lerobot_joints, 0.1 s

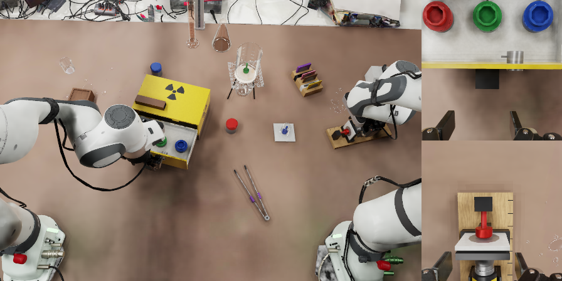R joints 6 4 -14 -152 6 156 -120, 416 -592 79, 0 0 -100, 97 26 0, 73. L joints -35 -9 -26 -155 -1 148 -45, 217 175 142, 5 -1 -100, -25 -97 -1, 65. Camera -198 -30 1184, 44 -1 -90, 2 -100 2
{"right_j1.pos": 6.1, "right_j2.pos": 4.2, "right_j3.pos": -14.4, "right_j4.pos": -152.4, "right_j5.pos": 6.2, "right_j6.pos": 156.4, "right_j7.pos": -120.2, "right_grip.pos": 83, "left_j1.pos": -35.3, "left_j2.pos": -8.7, "left_j3.pos": -25.7, "left_j4.pos": -154.6, "left_j5.pos": -1.3, "left_j6.pos": 148.4, "left_j7.pos": -45.0, "left_grip.pos": 74}

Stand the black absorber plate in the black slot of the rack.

{"right_j1.pos": 6.1, "right_j2.pos": 4.2, "right_j3.pos": -14.5, "right_j4.pos": -152.3, "right_j5.pos": 6.0, "right_j6.pos": 156.2, "right_j7.pos": -120.1, "right_grip.pos": 79, "left_j1.pos": -35.3, "left_j2.pos": -8.7, "left_j3.pos": -25.1, "left_j4.pos": -154.4, "left_j5.pos": -2.2, "left_j6.pos": 148.2, "left_j7.pos": -44.0, "left_grip.pos": 73}
